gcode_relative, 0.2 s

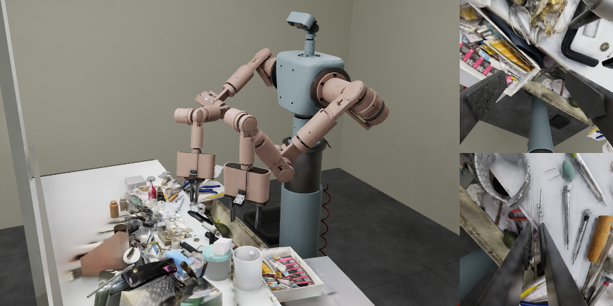R 495 29 93, 14 22 -97, 85 -53 0, 10. L 430 410 176, 2 0 -100, 66 -75 1, 82. Camera 943 1678 908, -32 -88 -34, -94 34 0

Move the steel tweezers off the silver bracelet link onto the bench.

T1 G91 G1 X-0.3 Y-0.4 Z8.2 A0.0 B0.0 C0.0 S0.0
T2 G91 G1 X3.4 Y-8.7 Z0.5 A0.4 B-0.3 C-2.6 S81.8
